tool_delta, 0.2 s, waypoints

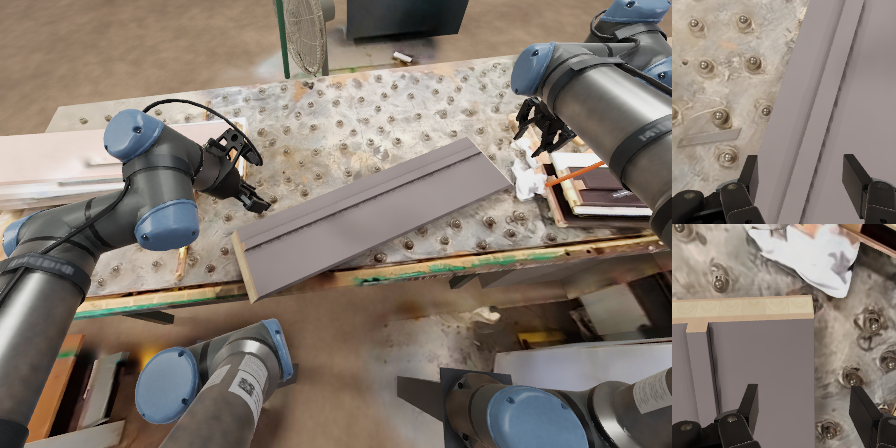R 473 561 509, 0 100 -1, 37 0 -93, 62. L -208 555 361, 29 92 25, 68 -1 -73, 59. Camera 766, -3 89 46, 100 4 0

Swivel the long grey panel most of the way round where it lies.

R424453534500500497491 L502520557493497519491
